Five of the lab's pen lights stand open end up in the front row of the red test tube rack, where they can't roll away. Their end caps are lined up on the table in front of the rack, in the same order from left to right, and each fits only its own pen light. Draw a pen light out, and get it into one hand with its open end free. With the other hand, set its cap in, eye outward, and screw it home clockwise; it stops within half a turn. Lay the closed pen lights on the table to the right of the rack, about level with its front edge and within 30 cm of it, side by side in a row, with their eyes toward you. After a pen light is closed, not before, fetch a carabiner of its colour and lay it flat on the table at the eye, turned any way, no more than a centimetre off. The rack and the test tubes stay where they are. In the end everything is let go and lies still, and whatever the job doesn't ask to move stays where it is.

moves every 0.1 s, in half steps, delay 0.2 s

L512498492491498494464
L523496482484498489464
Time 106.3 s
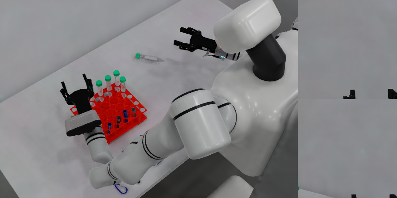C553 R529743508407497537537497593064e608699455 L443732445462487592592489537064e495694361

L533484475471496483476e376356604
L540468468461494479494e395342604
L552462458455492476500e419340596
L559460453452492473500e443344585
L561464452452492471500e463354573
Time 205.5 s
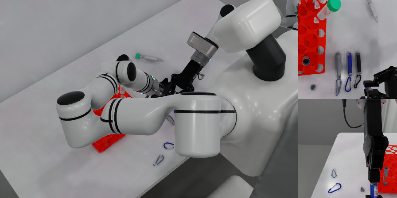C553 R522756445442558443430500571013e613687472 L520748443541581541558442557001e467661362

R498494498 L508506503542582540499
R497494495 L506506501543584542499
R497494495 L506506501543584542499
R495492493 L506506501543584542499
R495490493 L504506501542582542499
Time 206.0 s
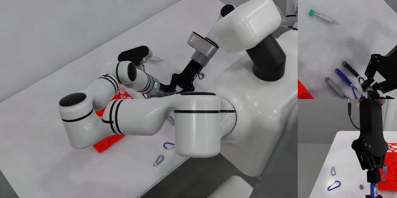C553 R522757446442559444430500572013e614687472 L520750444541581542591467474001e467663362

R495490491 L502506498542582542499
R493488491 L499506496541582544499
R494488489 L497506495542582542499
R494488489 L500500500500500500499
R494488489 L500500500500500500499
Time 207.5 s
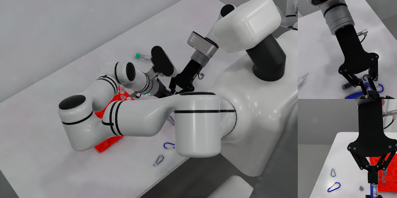C553 R522756445442558443430500571013e612687473 L520749443541581542545522413004e467662361

R502502498 L498498498500500500527
R502504500 L497494495500500500527
R507510509508488499490 L490482490496494497520
R512520522519478497490 L482470485493488495505
R518530540535462496490 L472478483481470493500
R522534548545448496490 L466492484471456491500
R523534557553438497490 L464504488463446494500
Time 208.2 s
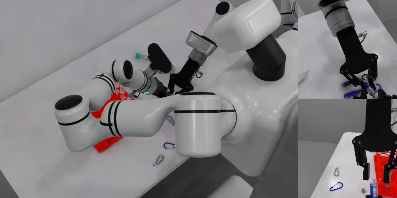C553 R522756445451562439419492558013e606684475 L517745441540582541557513419027e466659361

R522534561555434497490 L460512487456436494500
R522534563557434498490 L459512489458434497500
R521532565557434498490 L459514489458432497500
R522530563557432498490 L461514489462430499500
R518528562557432500490 L463514490463428502500
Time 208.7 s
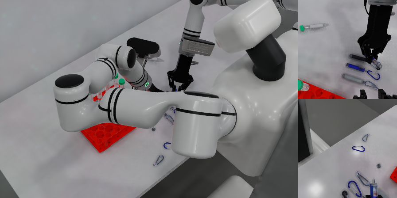C553 R527763456484587454402479495013e588673479 L507747437526593527593484466027e466651368

R514526559553434501490 L461514489466428506500
R514526559551438501490 L463514490468424509500
R509526552542450501490 L467514490474432510500
R505528543536460502490 L469512493478436510500
R502534533522478502490 L475510492482448509500
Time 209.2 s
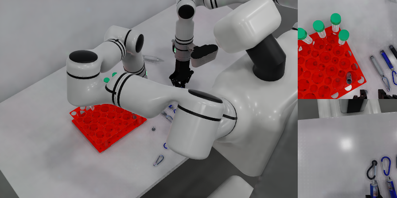C553 R532769466500600490422494438013e580669479 L498751434509599510591488539027e471648380

R499538520510490502490 L481508493486458508500
R499532520 L489506494491470507500
R501524518 L492504497493482505500
R499518520 L496502499496492501500
R501518520
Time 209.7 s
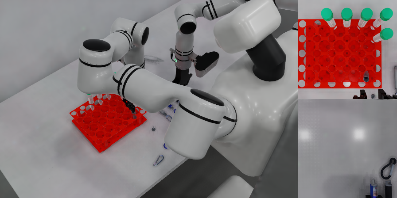C553 R532776468500600498429499429013e578671476 L493753433500600501572499569027e476647386

R501512520
R501508520
R501504520
R501502520
R501502520
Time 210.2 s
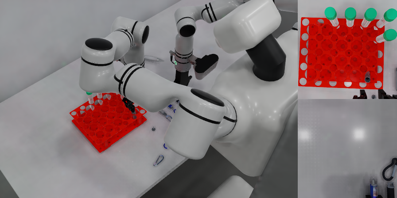C553 R532778468500600498429499429013e578672475 L493753433500600500571500570027e476648387

R501502520
R501502516
R500502512
R501500508
hold
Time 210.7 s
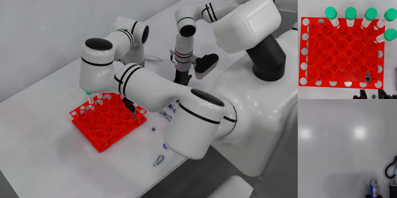C553 R532778470500600500429500430013e578672475 L492753433500600500571500570027e476648387

hold
hold
hold
R500498498500500500523
R500494498500500500523
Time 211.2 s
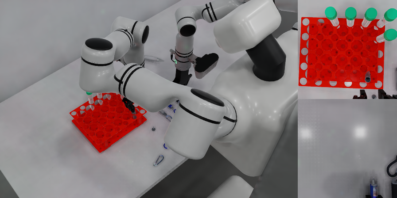C553 R532778471500600500429500430013e579671476 L492753433500600500571500570027e476648387

R500476500500500500519
R500460502
R492458488500496500500
R490464474500492500500
R480478440500480500500
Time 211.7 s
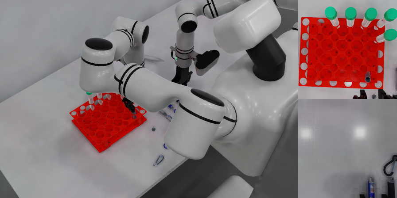C553 R532773470500600500430500429034e578669476 L492753433500600500571500570027e476648387

R471490420500472500500
R463498388498464500500
R459498375500460500500
R458498367500456500500
R459498371500456500500
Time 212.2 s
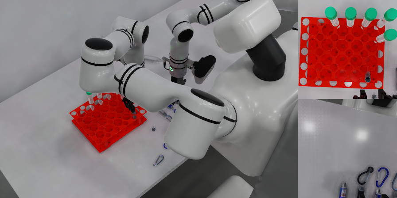C553 R524769449499600500449500414034e569668469 L492753433500600500571500570027e476648387

R462498378500460498500
R463496384500464498500
R472498402500470500500
R479498419500474500500
R485500445500482500500
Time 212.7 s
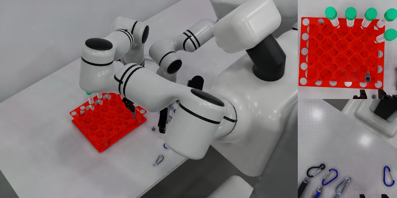C553 R515769421500600500481500402034e556668450 L492753433500600500571500570027e476648387

R489500459498490500500
R496500479e487484480
R497498493
hold
hold
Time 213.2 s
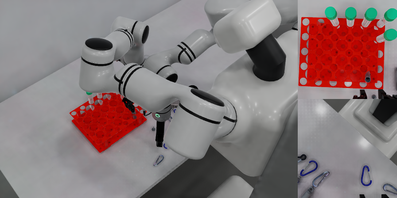C553 R513769412500600499490499401034e552667441 L492753433500600500571500570027e476648387

hold
hold
R518506501
R534512502502502500500
R538522503
R532528503
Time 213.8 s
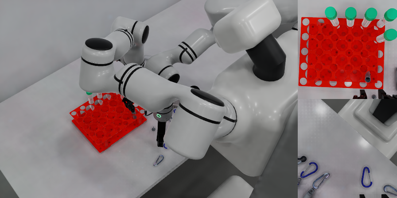C553 R516770413500600500488500401034e552667443 L492753433500600500571500570027e476648387

R518526503e502502500
R506524499e497500491
R498518500
R500516498
R503514496
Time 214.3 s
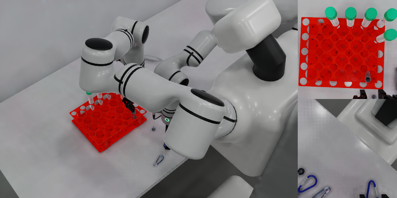C553 R519776414499600501489501401034e553668445 L492753433500600500571500570027e476648387

R502514498
R503510496
R503504496
hold
hold
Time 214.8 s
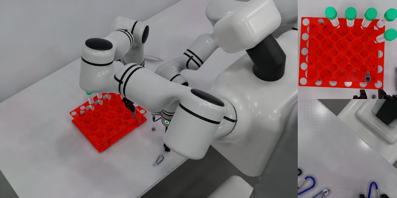C553 R520778413500600501489501401034e554670443 L492753433500600500571500570027e476648387

hold
R500502498
R500504498
hold
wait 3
R500502500500500500466
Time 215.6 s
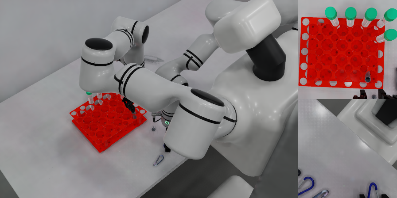C553 R520778413500600501489500401034e553669443 L492753433500600500571500570027e476648387

R500504500500500500466
R500502500500500500478
R500502500500500500478
R500502500500500500478 L497506506
L492510511
